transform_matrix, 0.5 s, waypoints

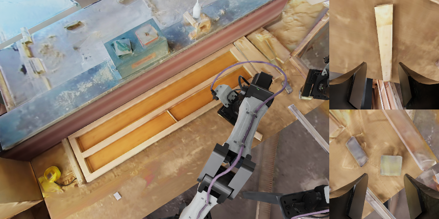R 396 -362 77, 60 -22 -77, -34 -94 1, 58. L 340 -54 72, 20 11 -97, 64 -77 4, 53. Camera 135 205 899, 34 1 -94, -18 -98 -8
right matrix: 0.725 -0.343 0.597 0.396 -0.261 -0.939 -0.223 -0.362 0.638 0.005 -0.770 0.077; gripper: 0.058
left matrix: 0.745 0.638 0.198 0.340 0.629 -0.769 0.112 -0.054 0.223 0.041 -0.974 0.072; gripper: 0.053

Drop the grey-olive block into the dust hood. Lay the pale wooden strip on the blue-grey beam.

right matrix: 0.703 -0.381 0.600 0.405 -0.289 -0.924 -0.249 -0.374 0.650 0.002 -0.760 0.063
left matrix: 0.723 0.676 0.143 0.335 0.661 -0.737 0.142 -0.066 0.201 -0.008 -0.979 0.056; gripper: 0.052
